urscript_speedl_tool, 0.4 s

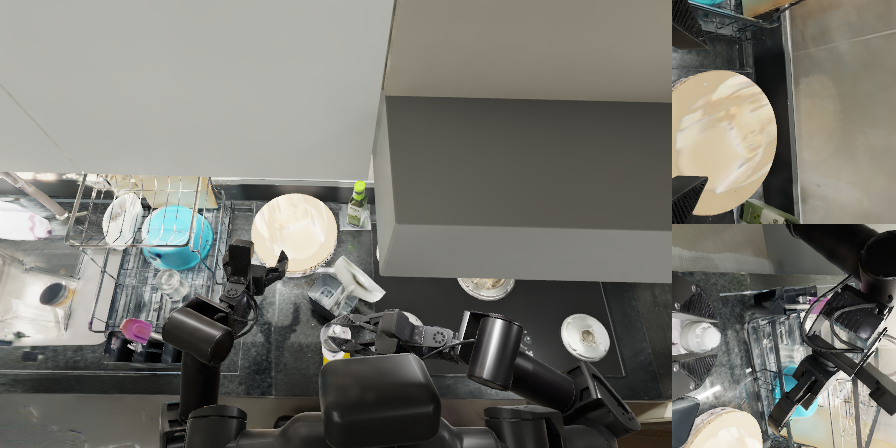R 13 1001 213, -84 50 21, 25 1 97, 28. L -175 1069 438, 11 59 80, 99 0 -14, 103. Camera 1279, 1 90 43, 100 -1 0

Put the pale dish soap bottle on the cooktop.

speedl(in_tool([-0.049, 0.043, -0.096, 0.05, 0.00, -0.03]), a=5) # right
rq_move(255) # right
speedl(in_tool([0.000, 0.000, 0.000, 0.00, 0.00, 0.00]), a=5) # left
rq_move(0) # left
